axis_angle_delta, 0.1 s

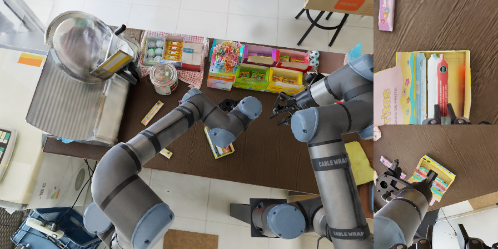R 334 -276 369, -15 45 -88, -60 -75 -29, 32. L 342 -129 97, -7 18 -98, 36 -91 -19, 12. Camera 66 6 1203, 28 2 -96, 3 -100 -1

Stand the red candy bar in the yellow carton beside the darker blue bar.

right position: 0.0 0.0 0.0; gripper: 3.2
left position: 0.0 0.0 -1.6; gripper: 0.0
